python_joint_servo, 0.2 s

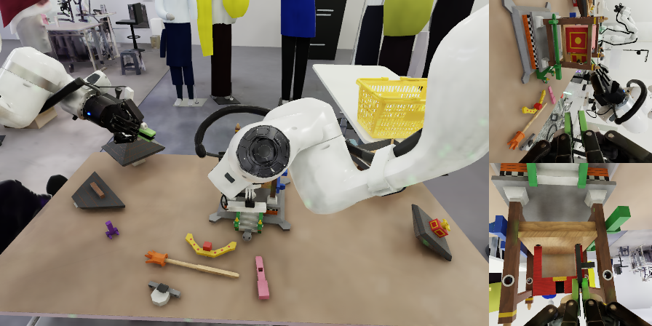R joints 38 -1 11 -129 -82 145 -69, 470 26 194, 82 9 -57, -10 99 0, 6. L joints -19 12 34 -111 -62 77 35, 508 276 229, -22 -90 -37, 6 -39 92, 12. Camera -101 18 577, 82 1 -57, 3 -100 2
right.servo_j([0.664, -0.013, 0.195, -2.249, -1.424, 2.532, -1.199])
right.gripper.move(0.006)
left.servo_j([-0.337, 0.217, 0.587, -1.940, -1.083, 1.346, 0.607])
left.gripper.move(0.012)

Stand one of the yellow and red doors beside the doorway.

right.servo_j([0.662, -0.003, 0.195, -2.245, -1.436, 2.530, -1.187])
right.gripper.move(0.000)
